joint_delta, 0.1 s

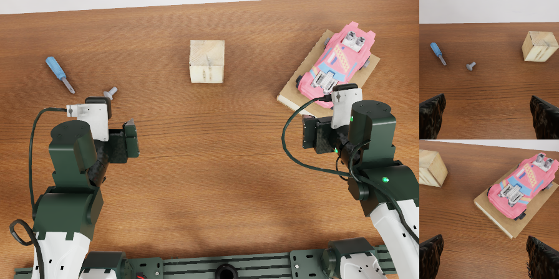R joints 3 54 41 -28 -1 -1, 297 -224 200, 76 6 -65, 8 -100 1, 90. L joints -4 50 40 -26 -1 0, 296 229 222, 82 -4 -58, -5 -100 0, 93. Camera 16 28 886, 33 -1 -94, -5 -100 -1

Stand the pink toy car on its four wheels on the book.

R506463498510507510501 L500500500500500500501
